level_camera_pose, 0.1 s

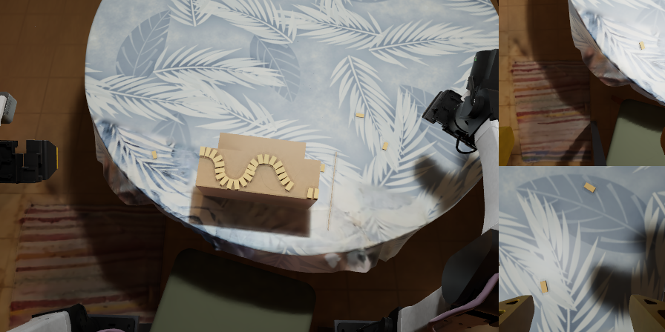R 410 729 383, 23 89 40, 81 5 -58, 61. L -384 602 255, 0 89 45, 100 2 -2, 94. Camera 910, 0 93 37, 100 0 0
R603682346523589540581505442061 L404651314500589545600502498094

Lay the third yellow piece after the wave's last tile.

R608685353529588539574506433055
